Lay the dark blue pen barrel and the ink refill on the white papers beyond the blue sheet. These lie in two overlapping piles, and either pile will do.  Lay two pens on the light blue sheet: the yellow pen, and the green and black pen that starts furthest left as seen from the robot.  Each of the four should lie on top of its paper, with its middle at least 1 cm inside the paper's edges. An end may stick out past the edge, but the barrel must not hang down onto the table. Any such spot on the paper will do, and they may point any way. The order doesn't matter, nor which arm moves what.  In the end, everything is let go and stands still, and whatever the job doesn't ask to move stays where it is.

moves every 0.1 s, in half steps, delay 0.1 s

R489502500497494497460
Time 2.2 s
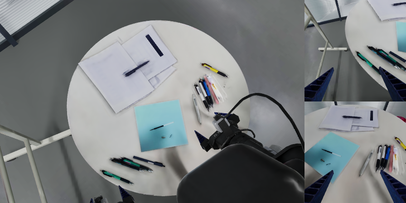C572 R545748309448560562575496566104e621683218 L452751245467560573591501541103e505685141

R480506500494486496460
R455508502492470491460
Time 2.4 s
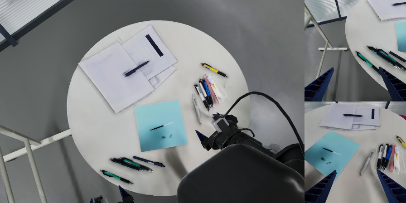C572 R544749308447562559573497569081e622684221 L452751245467560573591501541103e505685141

R439516500487456484460
R418516502488446481460
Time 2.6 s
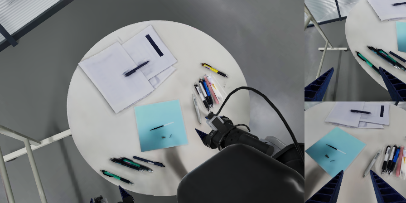C572 R540751308444567549564497577052e625687231 L452751245467560573591501541103e505685141

R413520505488440477469
R410524504489438474484
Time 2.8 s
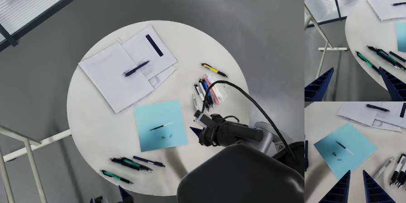C572 R531753307441573533547498588024e625692250 L452751245467560573591501541103e505685141

R412524507493440473495
R413528505495440472500
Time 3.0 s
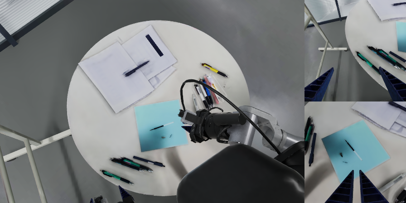C572 R522756307442580517526498597014e619696269 L452751245467560573591501541103e505685141

R415530506496440471500
R424534506500448474500
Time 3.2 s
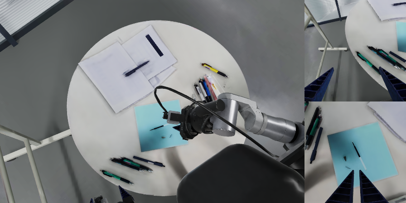C572 R514759307449586503504499600014e608698284 L452751245467560573591501541103e505685141

R430534504503454477500
R448534500502462480500
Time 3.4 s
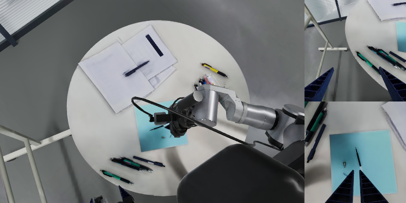C572 R506762308457590495485499599014e596698293 L452751245467560573591501541103e505685141

R457532501502470484500
R477530501502482490500
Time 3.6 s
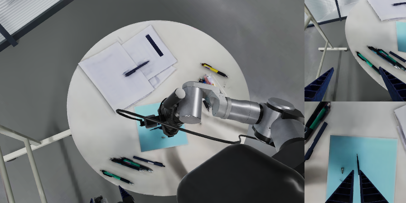C572 R501765308464593490472499596014e586698297 L452751245467560573591501541103e505685141

R487524499502490495500
R496514502
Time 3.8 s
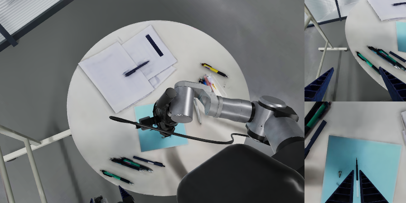C572 R499768308467594489467499594014e582697299 L452751245467560573591501541103e505685141

R496504500
hold
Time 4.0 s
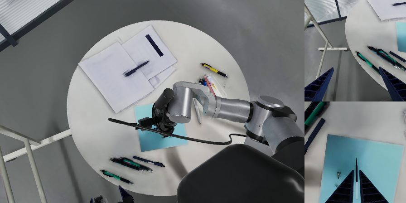C572 R498769308468594489466499594014e581697299 L452751245467560573591501541103e505685141

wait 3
R503506501
R507512501
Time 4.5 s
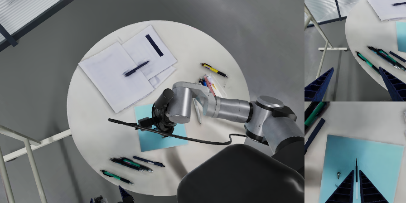C572 R498769308468594489466499594014e581697298 L452751245467560573591501541103e505685141

R510524502
R512530502
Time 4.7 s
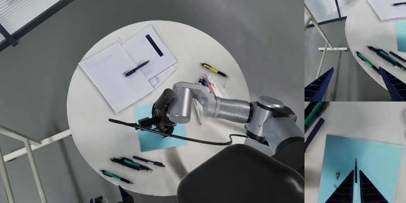C572 R498771308467594489466499594014e581698298 L452751245467560573591501541103e505685141

R508526499
R505518496
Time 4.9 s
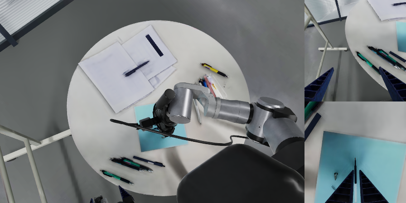C572 R499773309468594489466499594014e581698298 L452751245467560573591501541103e505685141

R503512497
R504508498
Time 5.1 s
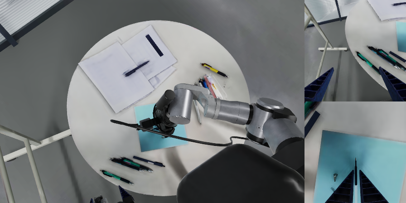C572 R499775309468594489466499594014e581698297 L452751245467560573591501541103e505685141

R502506499497502499486
R502504499497502499486
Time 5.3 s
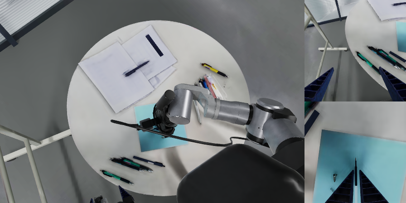C572 R499775309468594489466499594009e581699297 L452751245467560573591501541103e505685141

R502502499500500500495
hold
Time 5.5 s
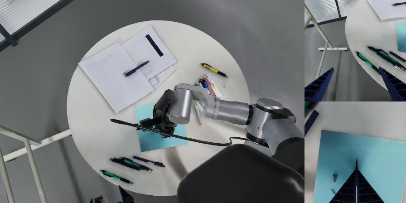C572 R499776309468594489466500594004e581699297 L452751245467560573591501541103e505685141

hold
R504502498
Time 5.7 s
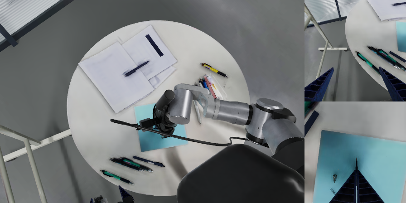C572 R499775309468594489466499594004e581699297 L452751245467560573591501541103e505685141

R504502498
R504502498
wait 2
R502486499
R502472499
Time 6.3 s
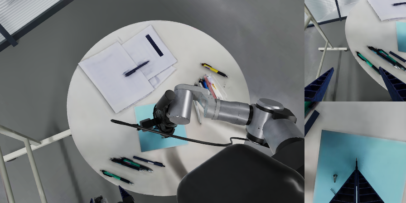C572 R500775308468594489466499594004e581699297 L452751245467560573591501541103e505685141

R486448519503504501496
R475432539506508504496
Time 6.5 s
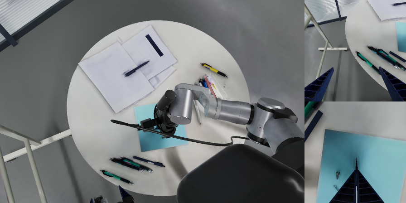C572 R500772308469594489466500594004e582698298 L452751245467560573591501541103e505685141

R454436572514514507496
R444454593518518507497
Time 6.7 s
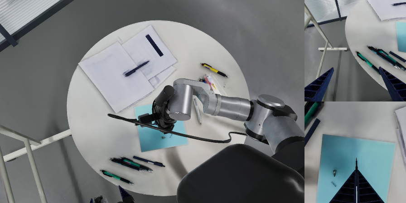C572 R498766313467594493470496595004e580696300 L452751245467560573591501541103e505685141

R436470606520520507497
R438482609522522506496
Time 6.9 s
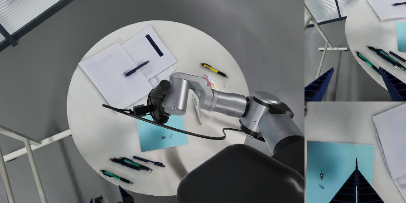C572 R492762323465594502476489597004e575695302 L452751245467560573591501541103e505685141

R440496604521522504496
R442504599519520503496
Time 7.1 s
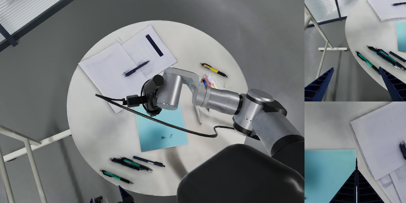C572 R486761335464593512484481597004e569693303 L452751245467560573591501541103e505685141

R451516584514516503496
R461524571513514501497
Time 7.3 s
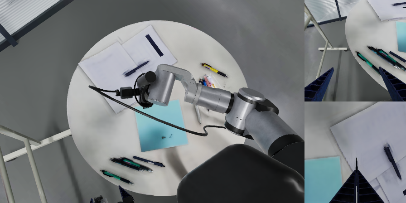C572 R481762344464591521491474596004e562691303 L452751245467560573591501541103e505685141

R476532545509510501496
R482536525504506500497
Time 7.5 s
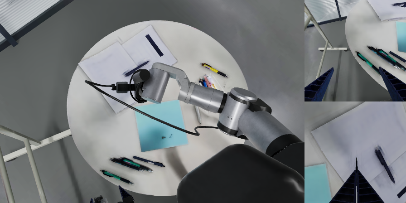C572 R477765351465590526495470595004e557690302 L452751245467560573591501541103e505685141

R492530512
R495518504
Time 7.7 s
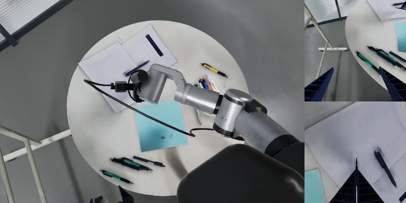C572 R476769353466590528496469595004e554690301 L452751245467560573591501541103e505685141

R496508502
R496504500
